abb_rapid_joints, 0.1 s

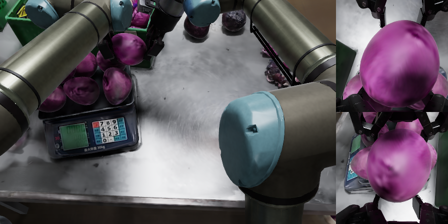R joints 105 -59 66 -100 -62 99, 625 138 267, -8 47 -88, 99 14 -1, 54. L joints 76 -75 86 -106 -100 -114, 616 242 265, 4 -19 -98, -98 -18 0, 81. Camera -6 15 859, 55 6 -83, 6 -100 -3
T_ROB_R: MoveAbsJ [105.4,-59.1,65.6,-100.0,-61.7,98.6], vmax, fine, tool0;
T_ROB_R: g_MoveTo 53.8;
T_ROB_L: MoveAbsJ [76.2,-75.5,86.2,-106.2,-100.2,-114.0], vmax, fine, tool0;
T_ROB_L: g_MoveTo 81.1;

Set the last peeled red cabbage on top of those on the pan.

T_ROB_R: MoveAbsJ [106.8,-58.4,63.9,-99.7,-61.4,100.0], vmax, fine, tool0;
T_ROB_L: MoveAbsJ [77.3,-76.4,86.1,-105.1,-100.8,-112.8], vmax, fine, tool0;
T_ROB_L: g_MoveTo 80.2;
